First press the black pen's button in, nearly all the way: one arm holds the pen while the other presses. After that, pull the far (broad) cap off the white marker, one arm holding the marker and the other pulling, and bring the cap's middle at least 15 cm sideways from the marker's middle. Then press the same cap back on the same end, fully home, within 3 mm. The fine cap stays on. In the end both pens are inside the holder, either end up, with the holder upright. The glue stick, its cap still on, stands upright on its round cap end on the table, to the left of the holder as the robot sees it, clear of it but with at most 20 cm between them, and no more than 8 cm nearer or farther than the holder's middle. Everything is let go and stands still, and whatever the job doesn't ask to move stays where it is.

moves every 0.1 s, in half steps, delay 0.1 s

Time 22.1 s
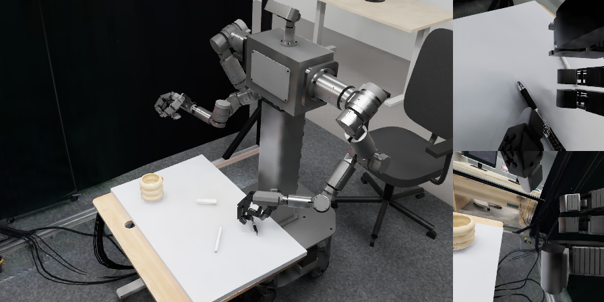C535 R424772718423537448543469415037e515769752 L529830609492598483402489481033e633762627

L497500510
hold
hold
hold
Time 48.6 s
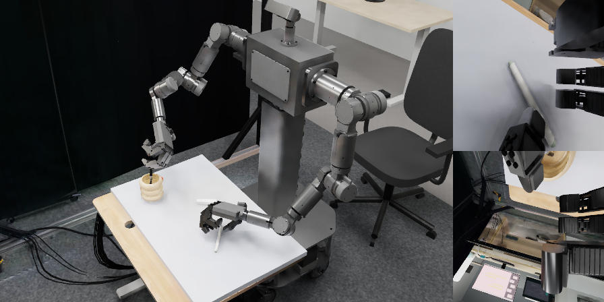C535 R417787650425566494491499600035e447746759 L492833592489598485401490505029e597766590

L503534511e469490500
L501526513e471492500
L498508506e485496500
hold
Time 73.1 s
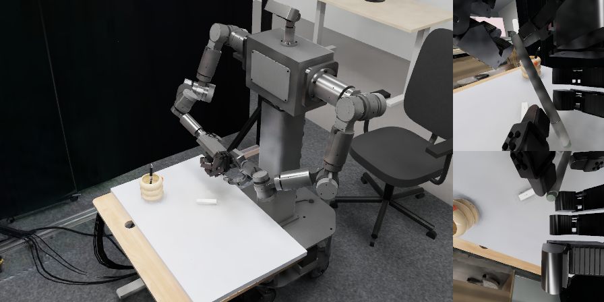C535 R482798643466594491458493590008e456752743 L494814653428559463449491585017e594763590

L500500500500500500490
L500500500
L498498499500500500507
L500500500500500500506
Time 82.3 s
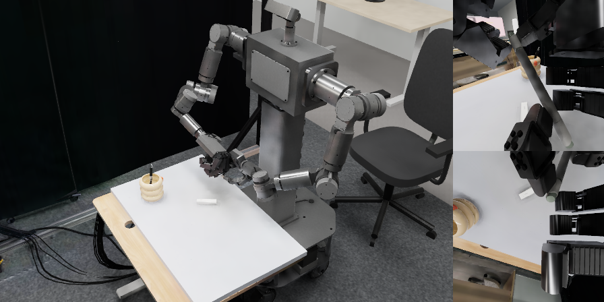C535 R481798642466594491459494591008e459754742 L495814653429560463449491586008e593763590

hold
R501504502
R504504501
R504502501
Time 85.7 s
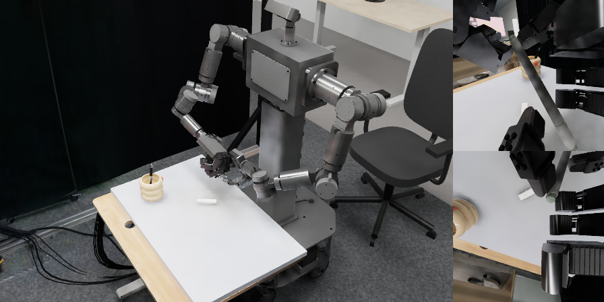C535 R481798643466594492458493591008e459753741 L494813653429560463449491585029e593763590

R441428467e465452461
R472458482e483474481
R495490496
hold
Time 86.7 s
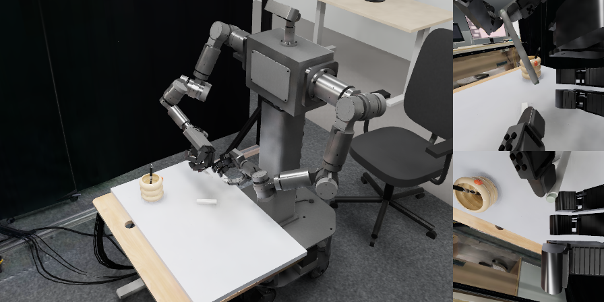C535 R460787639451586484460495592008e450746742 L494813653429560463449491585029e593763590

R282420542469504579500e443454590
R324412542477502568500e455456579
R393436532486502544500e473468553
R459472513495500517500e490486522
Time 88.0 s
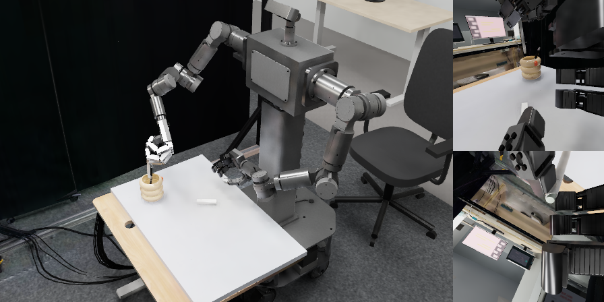C535 R416784646414541470465495594008e443742758 L494813653429560463449491585029e593763590

R509628511e536540489
R510584509e525524493
R505534504e509510496
R502504501
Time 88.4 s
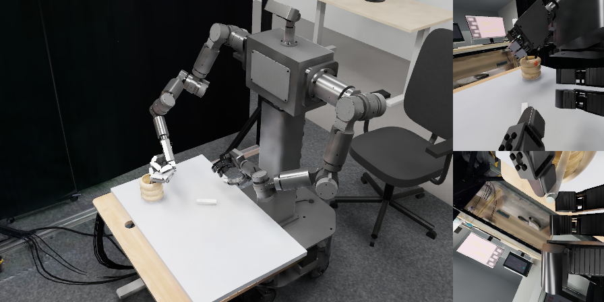C535 R417806647414543471465495594008e449749757 L494813653429560463449491585029e593763590

hold
hold
hold
R500500500502500501538
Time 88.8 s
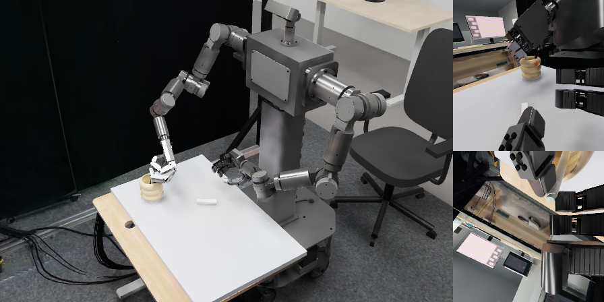C535 R418806647414543470465495594008e449749757 L494813653429560463449491585029e593763590

R498500499502500501538
R498500499500500500517
hold
hold
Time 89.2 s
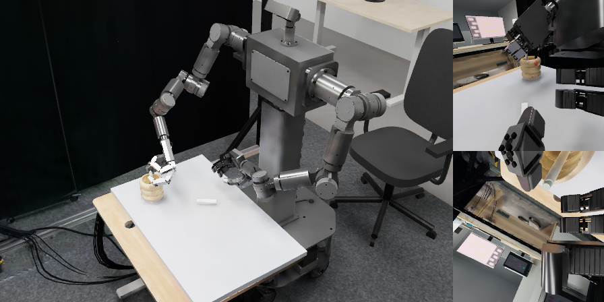C535 R417806647414543471465495594040e449749757 L494813653429560463449491585029e593763590

hold
hold
R500452500
R501404498502502501500
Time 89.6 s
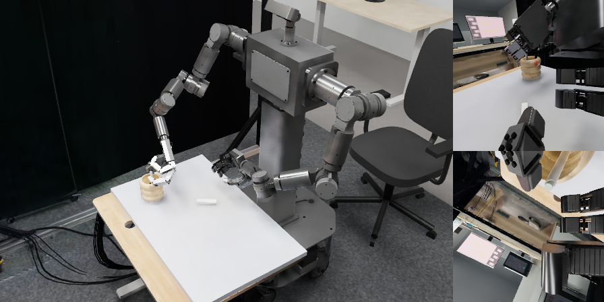C535 R418804647415543471466495594041e449748757 L494813653429560463449491585029e593763590

R531398500
R563412505
R543454504
R508486500
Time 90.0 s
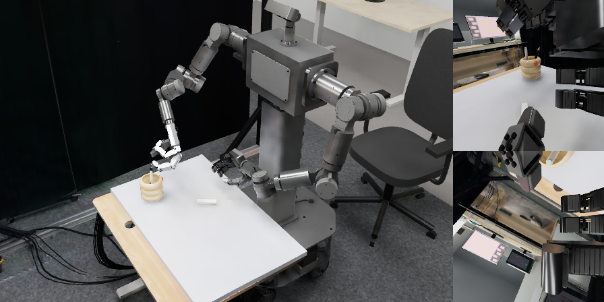C535 R425785647414543472467495594041e445744762 L494813653429560463449491585029e593763590

hold
hold
L503502488499498502500e510502494
L513506462499490502500e531508480
L528512429499482502500e558510463
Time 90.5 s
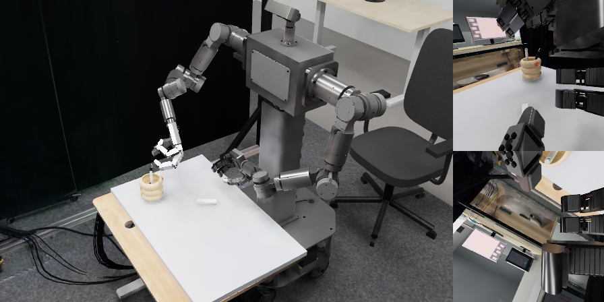C535 R426784647414543472466495594041e444744762 L494813651429559462448491585029e596763588

L544512402499478502500e583508449
L563506389499474502500e600500439
L578496387498474499500e611488432
L590488397498476499500e613476430
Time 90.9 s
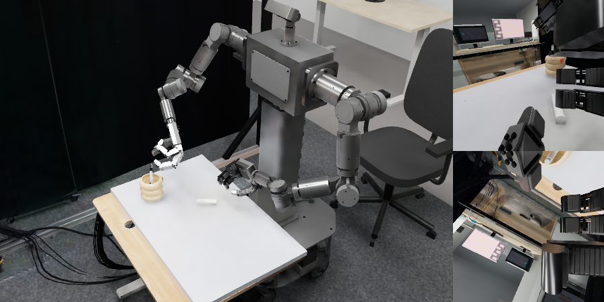C535 R426784647414543472466494594041e444744762 L505814631435558450434490575029e613764578

L593478412500480500500e608464433
L590472432501484496500e596456440
L580470452502490494500e577454449
L563474470501494496500e557460462
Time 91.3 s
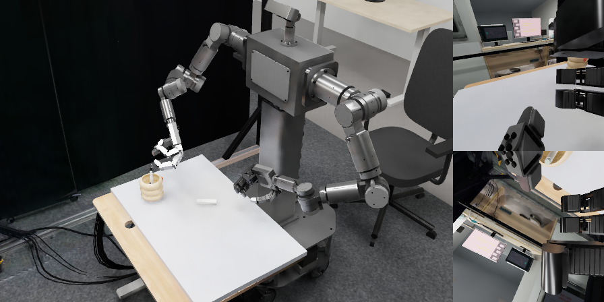C535 R426784647414543472466494594041e444744762 L523808615443558442425491565029e633757565

L538484482e534474476
L514494494e513488491
hold
hold
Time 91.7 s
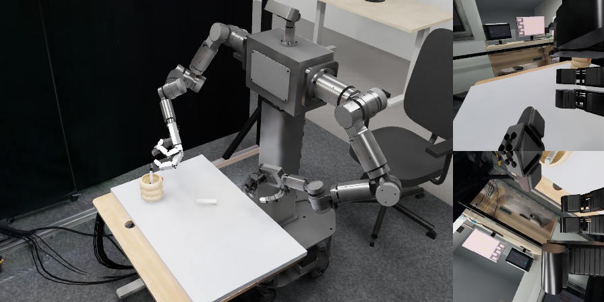C535 R426784647414543472466494594041e445744762 L530806611445559441423492564029e640752560

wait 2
R509516496500502492500e505506497
R536556489501512467500e521524485
R574598481501526438500e541542474
R610628477504536414500e560554465
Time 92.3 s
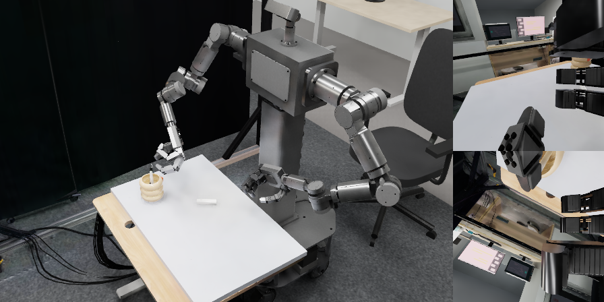C535 R430793646421557478473498596041e448747760 L530806611445559441423492564029e640752560

R634636476509544403500e572558458
R648626477512548399500e578554458
R645604481514546408500e577544464
R620578486512538427500e562532472
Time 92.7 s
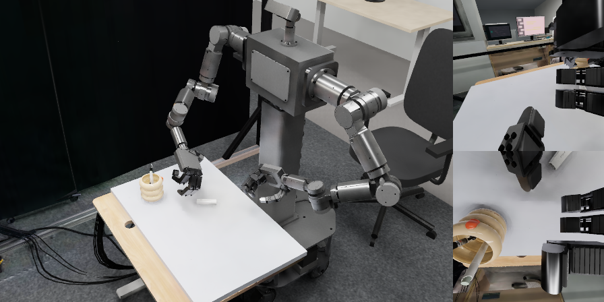C535 R458820642473596502505499600041e461758752 L530806611445559441423492564029e640752560

R577544491509524455500e540518484
R532516497503510482500e516508494
R504502499
hold
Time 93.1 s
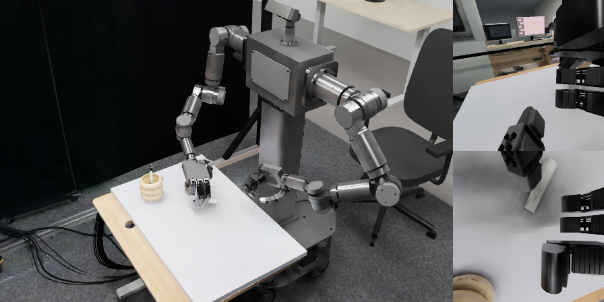C535 R472829641502600509518491598041e469762749 L530806611445559441423492564029e640752560

hold
hold
R495510503e503500497
R487530511e513502489
R489544518e521506485
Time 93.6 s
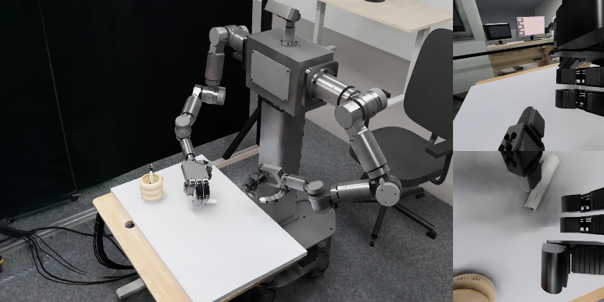C535 R470831641501600509519491598041e470762748 L530806611445559441423492564029e640752560

R496534513e518504488
R503514505e509502496
hold
hold
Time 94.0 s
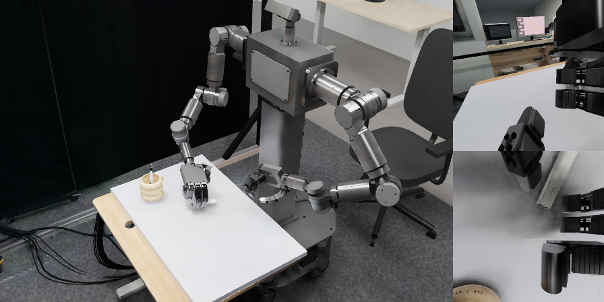C535 R469836644502600509519491598041e473762746 L530806611445559441423492564029e640752560

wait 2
R502502501
R502502499
R503502497
R504504499
R504502499
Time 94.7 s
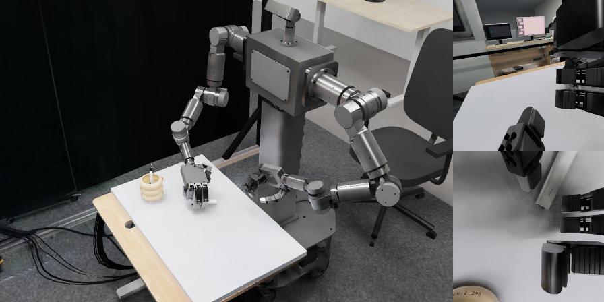C535 R470836643502600509519491598041e473762746 L530806611445559441423492564029e640752560

hold
R500504500
R500506500
R500504500
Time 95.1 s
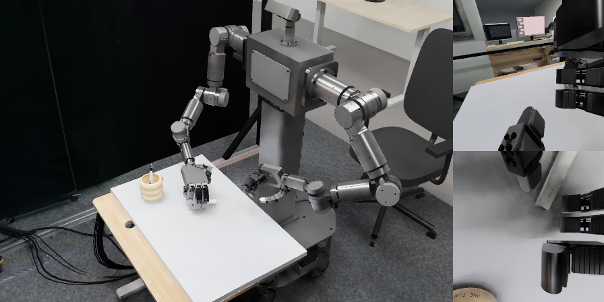C535 R470837643502600509519491598042e473763745 L530806611445559441423492564029e640752560

hold
R500504500
R500504500
R502504499
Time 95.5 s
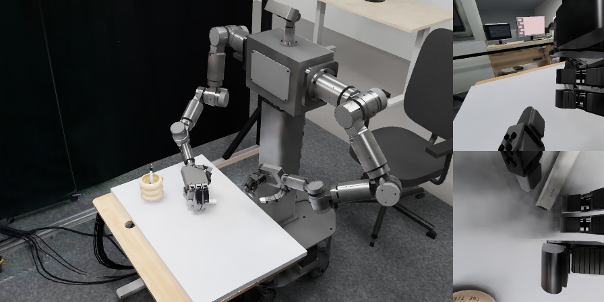C535 R470838643502600509519491598042e474762744 L530806611445559441423492564029e640752560

hold
R500504500
R500504500
R500504500
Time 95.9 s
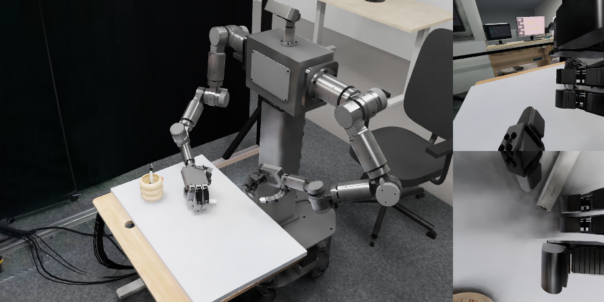C535 R470839643502600509519491598042e474762744 L530806611445559441423492564029e640752560

hold
R500504500
R500504500
R500504500
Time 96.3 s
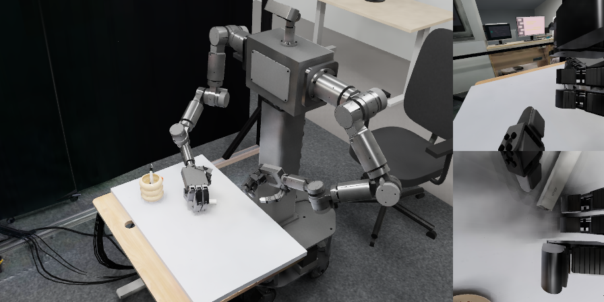C535 R470839643502600509519491598041e474762743 L530806611445559441423492564029e640752560

hold
R500504500
R500504500
R500504500
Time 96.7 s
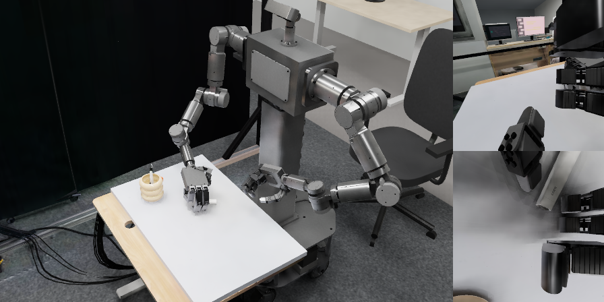C535 R470840643502600508519491598041e474762742 L530806611445559441423492564029e640752560

hold
R500500500
hold
hold
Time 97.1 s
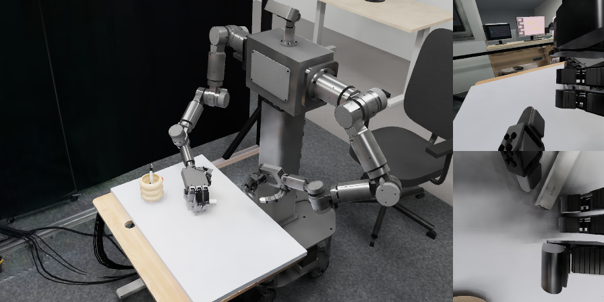C535 R470840643502600508519492598040e474762741 L530806611445559441423492564029e640752560

hold
R500504500500500500485
R500506500500500500485
R500504500500500500492
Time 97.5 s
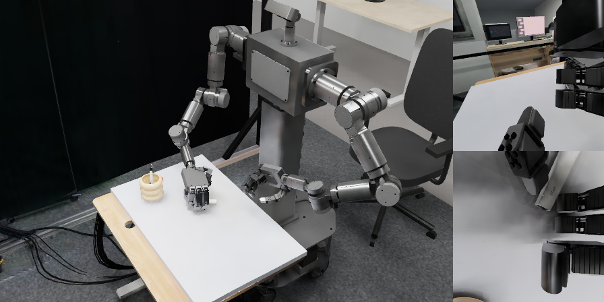C535 R470840643502600508519491598024e474761741 L530806611445559441423492564029e640752560

R500500500500500500491
hold
hold
hold
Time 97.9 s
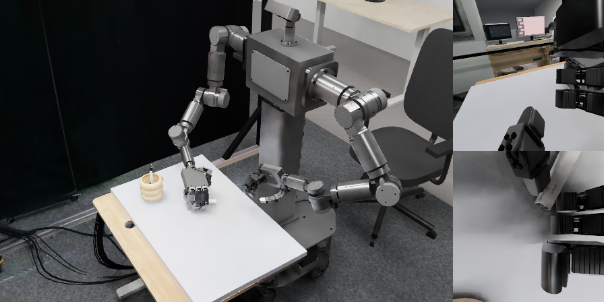C535 R470841643502600508519491598017e474761741 L530806611445559441423492564029e640752560

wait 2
R500496500
R500490500
R500464500
R500440500
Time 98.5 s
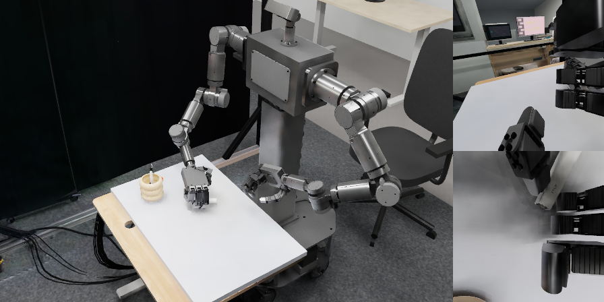C535 R471838642503600508519491598017e474762742 L530806611445559441423492564029e640752560

R498462501
R497492503
hold
hold
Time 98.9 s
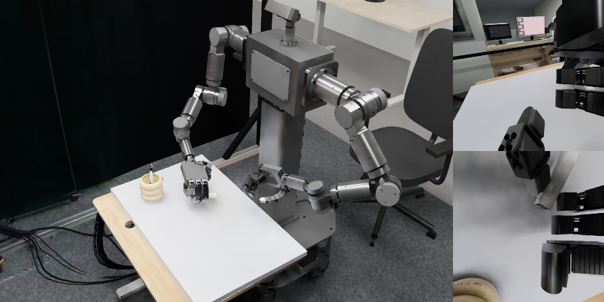C535 R470832642502600508519492598017e471763749 L530806611445559441423492564029e640752560

hold
R494494498496496515500
R489486495492490529500
R487486496490488535500
R485486496490488535500
